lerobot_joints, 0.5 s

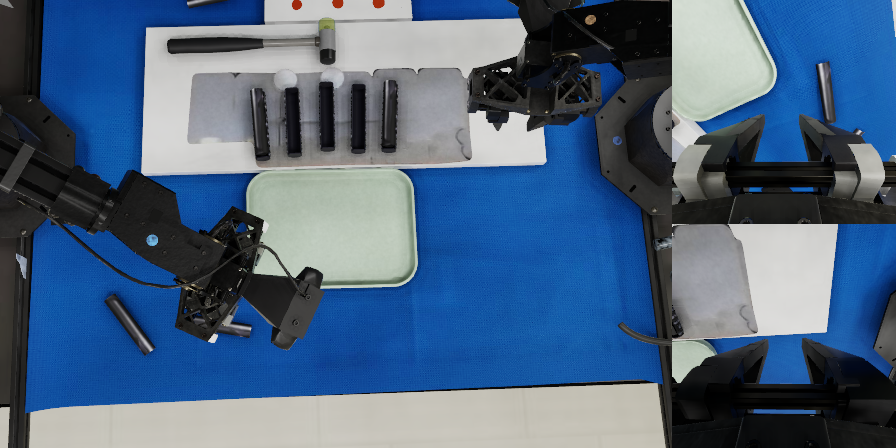R joints -8 -16 47 3 59 85, 22 -236 95, -4 0 -100, -8 -100 1, 36. L joints -29 10 19 1 62 -2, -176 140 86, 2 0 -100, -90 44 -2, 36. Camera -268 10 925, 19 -1 -98, -4 -100 0
{"right_j1.pos": -7.7, "right_j2.pos": -15.6, "right_j3.pos": 46.6, "right_j4.pos": 3.0, "right_j5.pos": 59.3, "right_j6.pos": 84.9, "right_grip.pos": 57, "left_j1.pos": -28.5, "left_j2.pos": 10.3, "left_j3.pos": 18.6, "left_j4.pos": 0.6, "left_j5.pos": 61.7, "left_j6.pos": -2.3, "left_grip.pos": 57}

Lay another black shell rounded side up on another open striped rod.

{"right_j1.pos": -7.7, "right_j2.pos": -15.6, "right_j3.pos": 46.6, "right_j4.pos": 3.0, "right_j5.pos": 59.3, "right_j6.pos": 84.9, "right_grip.pos": 57, "left_j1.pos": -35.8, "left_j2.pos": 11.3, "left_j3.pos": 19.5, "left_j4.pos": -0.3, "left_j5.pos": 59.7, "left_j6.pos": -20.6, "left_grip.pos": 57}
